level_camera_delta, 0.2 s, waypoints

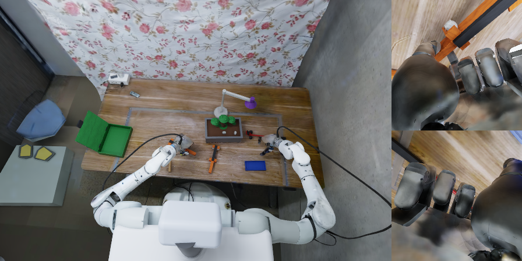R 386 1331 551, -34 93 -12, -4 -14 -99, 68, tips 23 -120 250, 23 -202 249, 29 -143 144, 51 -139 138, 63 -148 117. L -63 1318 537, -4 100 2, 35 -1 94, 14, tips -40 157 226, -39 181 226, -14 157 133, 6 159 130, 24 168 117. Camera 1392, -1 89 46, 100 1 0

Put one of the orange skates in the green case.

R497498488502499501507t500501500i499498500l500500500 L474498510500490499486
